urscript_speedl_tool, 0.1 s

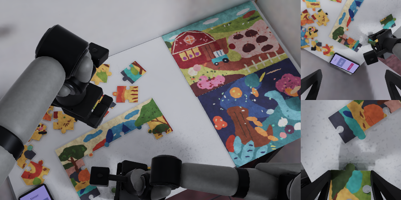R -80 1065 223, -46 89 1, 6 2 100, 55. L -143 781 321, 3 100 -1, 89 -3 -45, 89. Camera 1095, 0 91 41, 100 0 0

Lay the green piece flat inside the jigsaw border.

speedl(in_tool([-0.010, 0.006, 0.017, 0.00, 0.00, 0.00]), a=5) # right
rq_move(112) # right
speedl(in_tool([0.000, 0.000, 0.000, 0.00, 0.00, 0.00]), a=5) # left
rq_move(2) # left
